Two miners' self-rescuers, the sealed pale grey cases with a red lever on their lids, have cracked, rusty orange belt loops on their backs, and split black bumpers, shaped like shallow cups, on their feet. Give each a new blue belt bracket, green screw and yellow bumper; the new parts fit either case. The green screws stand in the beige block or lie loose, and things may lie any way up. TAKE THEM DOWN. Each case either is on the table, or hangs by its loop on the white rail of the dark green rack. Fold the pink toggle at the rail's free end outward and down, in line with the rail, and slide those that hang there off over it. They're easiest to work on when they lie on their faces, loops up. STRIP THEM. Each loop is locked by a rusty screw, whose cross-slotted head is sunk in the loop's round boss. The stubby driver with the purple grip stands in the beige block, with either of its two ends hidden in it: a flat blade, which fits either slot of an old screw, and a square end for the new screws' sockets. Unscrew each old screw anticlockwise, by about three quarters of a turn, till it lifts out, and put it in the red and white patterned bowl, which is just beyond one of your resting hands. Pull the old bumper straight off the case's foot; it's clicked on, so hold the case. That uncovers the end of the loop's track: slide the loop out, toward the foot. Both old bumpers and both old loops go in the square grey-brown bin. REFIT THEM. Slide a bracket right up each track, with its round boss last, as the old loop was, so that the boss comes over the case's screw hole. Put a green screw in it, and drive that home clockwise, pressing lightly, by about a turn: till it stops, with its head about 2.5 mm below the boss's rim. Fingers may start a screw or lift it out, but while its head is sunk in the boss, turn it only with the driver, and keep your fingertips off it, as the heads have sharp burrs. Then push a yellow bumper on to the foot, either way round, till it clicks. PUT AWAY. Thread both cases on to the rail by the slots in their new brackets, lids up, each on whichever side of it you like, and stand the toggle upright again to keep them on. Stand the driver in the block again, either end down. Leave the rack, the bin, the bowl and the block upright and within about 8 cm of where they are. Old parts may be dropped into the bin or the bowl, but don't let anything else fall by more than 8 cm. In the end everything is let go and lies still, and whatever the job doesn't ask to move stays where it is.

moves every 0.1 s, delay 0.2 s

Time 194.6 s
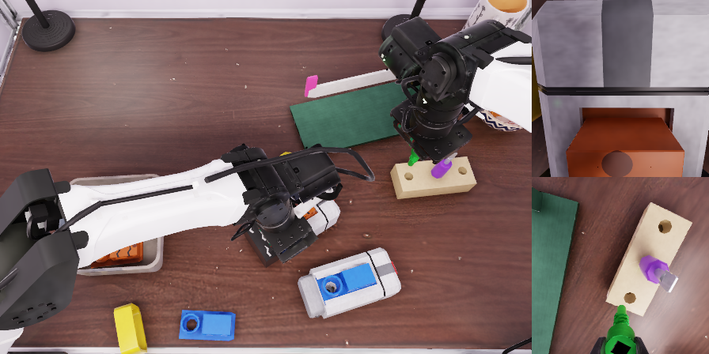C565 R562649335520597512553499415021 L507672308520597511555498417074

L512501502504500497490
L512501502504500497490
L512500503503500497490
L511500503503500497490
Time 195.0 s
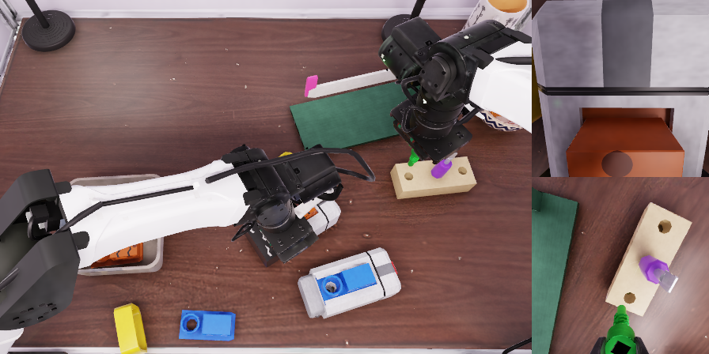C565 R562649335520597512553499415021 L507672307520597512555499417074

L511500503502500496490
L511500503502500496490
L511500503502500496490
L511500503502500496490
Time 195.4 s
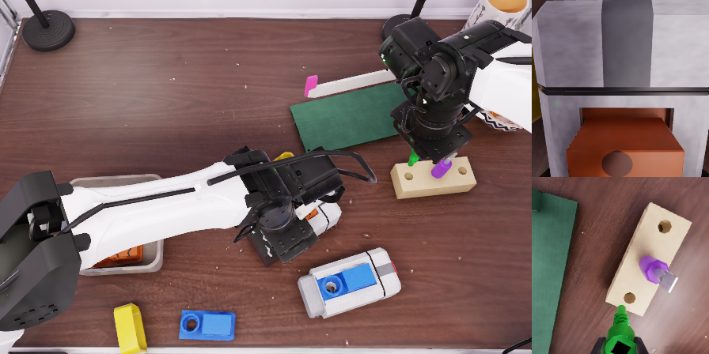C565 R562649335520597512553499415021 L507672307520597512555500417074

L511500503502500496490
L511500503502500496490
L511500503502500496490
L511500503502500496490
R500494499499498500490 L511500503502500496522
R500488498498496499490 L511500503502500496522
R489482491500483501490 L510500503502500497520
R478475485503470504490 L502496500
R465475469506454506490 L494486500500499501500
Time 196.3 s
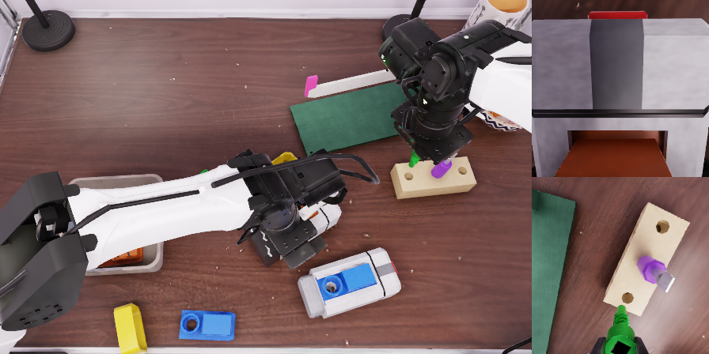C565 R562649334520597510555497417021 L510675307522597513554499416093

R454474453509441508490 L490482499
R449475443510435510490 L487471497
R447478442510434510490 L485459495
R447482444511434510490 L481445498501498499500
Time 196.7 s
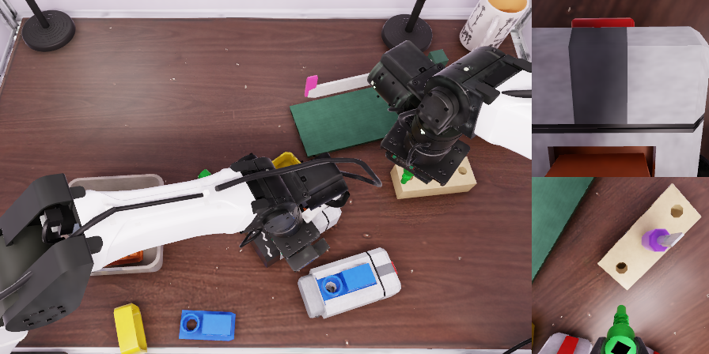C565 R553645320512597520588499452021 L510674307522597513555499416093

R447484444511435509490 L481432502503496494500
R447485443512435510490 L464424506506492488500
R446483443513436511490 L444427507508487485500
R450485447512443511490 L420438505508484487500
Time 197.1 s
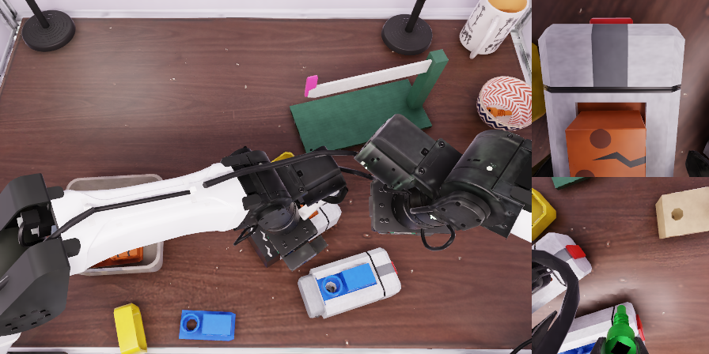C565 R540643300492596528599504514021 L508663306526595515556498417093

R454486451511450512490 L414442509509482486500
R466494469508467511490 L413447508510483487500
R477500482505480510490 L412452505510483488500
R485501493502490508490 L412456503511484489500
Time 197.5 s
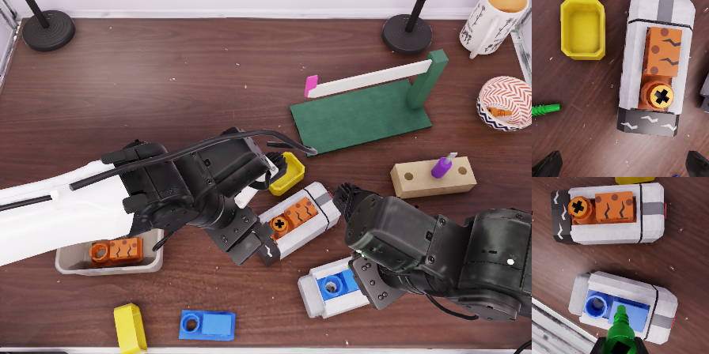C565 R529643283473593527578505562021 L483648305535590525567495426093

R487500496501495507490 L412459502511484490500
R488495497500496508490 L420464502510486492500
R489494496500496507490 L428468501509488494500
R489493495500496506490 L446481498506492497500
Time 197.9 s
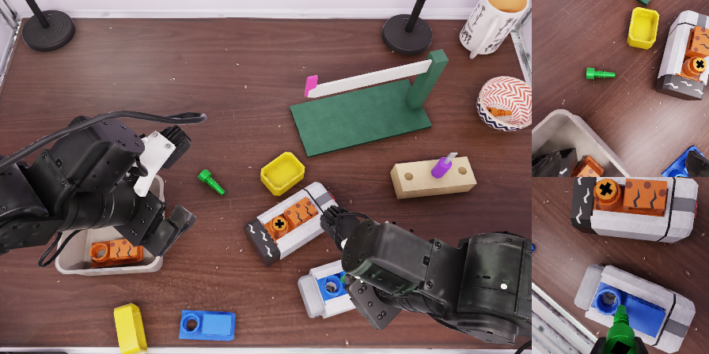C565 R528646282472592527575504566021 L458633307541581542579492439093

R490492494499496506490 L459492495503494500500
R490492494499496506490 L475501493501498503500
R490492495499496506490 L484506492499500504500
R490492495499496506490 L487507492499501504500
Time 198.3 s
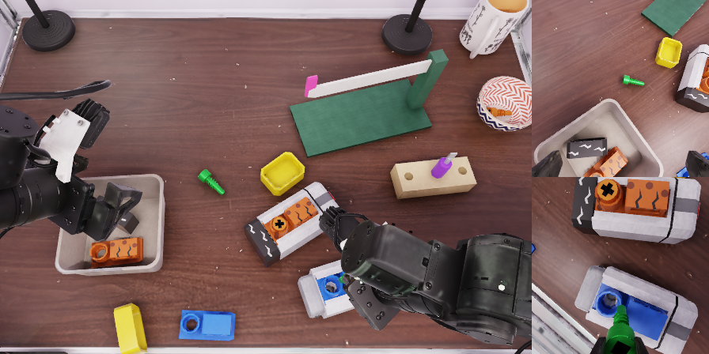C565 R528646282471592527575504566021 L446626309542574553584491447093

R490492495499496506490 L488507493498501504500
R491492495499497506490 L488506493499501504500
R493493497500498505490 L489505493499501504500
R495494499501499504490 L490504494499501503500
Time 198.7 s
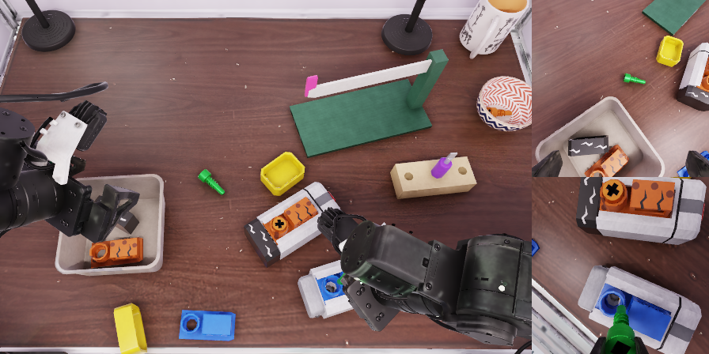C565 R527646281469592525573506568021 L445627308541575552584491446093

R498497500 L493502496
L496502498
L499502499
hold
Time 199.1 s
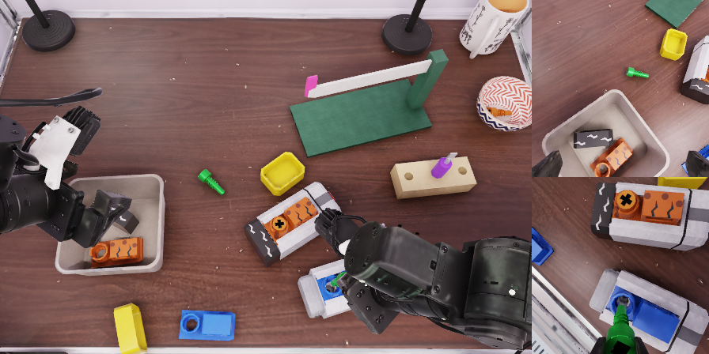C565 R526644280465590525572509569021 L443627307540576551584493446093

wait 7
R500501501500500499490
R499502501
R498505502499501497490
R497509502499501496490
R497514502498500494490
R496515503498500493490
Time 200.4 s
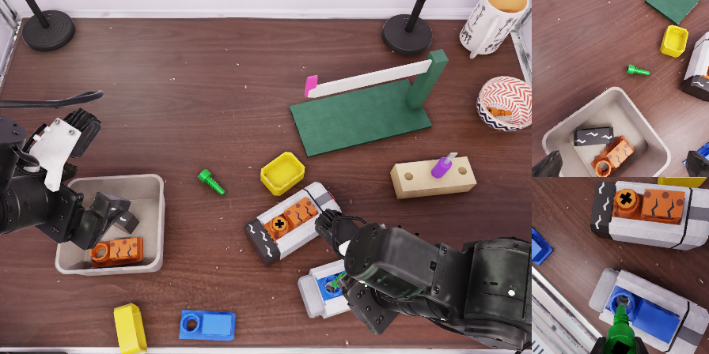C565 R526645280466591525572508569021 L443628306540577551583493445093

R495515503498501494490
R494514503498501494490
R495512504498506495490
R498512505497511494490
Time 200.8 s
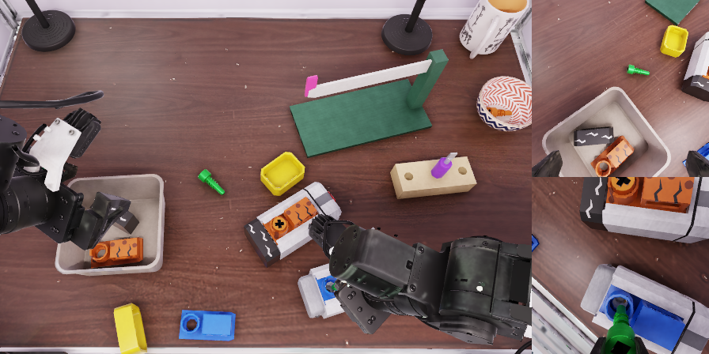C565 R526651280473594522573505569021 L443628306540577551583493445093

R502513505495529494490
R504510505495545494490
R506507504496559496490
R509507502498566496490
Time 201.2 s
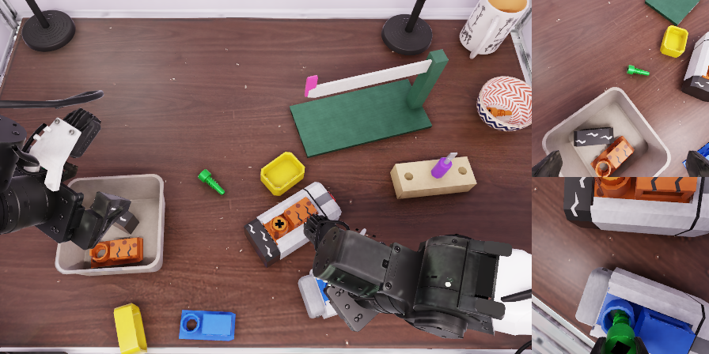C565 R524655281480595523583504556021 L443628307540576551583493445093

R509506501499568496490
R509505501499568496490
R508506502499562495490
R507505502500555495490
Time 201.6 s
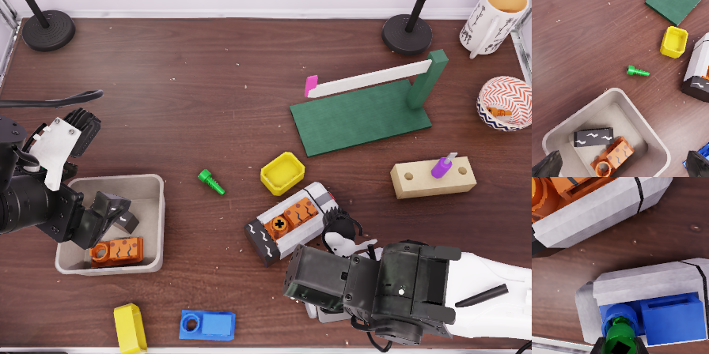C565 R524657281496596527600504501021 L443628307540576551583493445093

R504503501500538496490
R500502502501524497490
R501501501501514497490
R500500502501508497490
